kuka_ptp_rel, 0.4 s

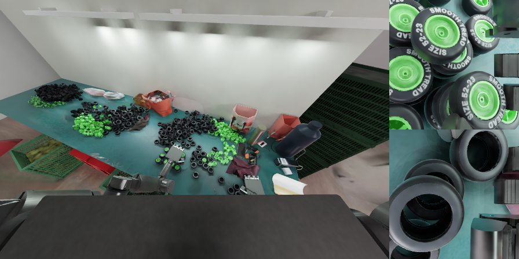R joints -125 88 -128 76 54 61 118, 270 -374 21, 1 1 -100, -77 64 0, 39, tips -59 -65 137, -69 -116 136, -40 -122 128, -6 -90 64. L joints -104 -111 -165 -4 -94 -65 36, 484 120 67, 0 0 -100, 100 9 0, 34, tips -56 86 125, -64 134 124, -35 143 124, -11 105 32. Torso joints 155. Base. Camera 59 -1 888, 66 -1 -75, 0 -100 0

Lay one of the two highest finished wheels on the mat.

R: PTP_REL {A1 0.23, A2 0.06, A3 -0.02, A4 0.19, A5 0.35, A6 -0.48, A7 -0.81}
R: GRIP(34.9)
L: PTP_REL {A1 -0.04, A2 0.02, A3 1.02, A4 0.00, A5 -0.94, A6 0.01, A7 -0.18}
L: GRIP(35.5)
L: SET_middle({middle_x -2.1, middle_y 5.4, middle_z 1.8})
SET_torso({t1 5.9})
